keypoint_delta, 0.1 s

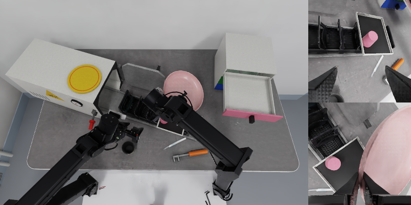R 66 711 319, 11 84 53, 74 -43 52, 4. L -86 765 242, 57 67 47, 81 -39 -44, 72. Camera 982, 0 91 42, 100 0 0

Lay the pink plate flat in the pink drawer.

R534501509518501493511504488 L522507512493510499502493507
